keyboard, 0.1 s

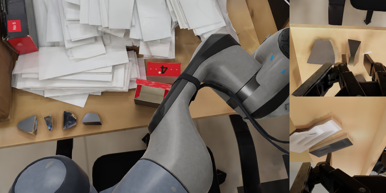R 445 458 410, -6 86 50, -99 2 -15, 87. L 222 834 285, -5 99 9, -98 -3 -20, 36. Camera 861, -4 95 31, 100 5 0

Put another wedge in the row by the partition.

L> r4 x1
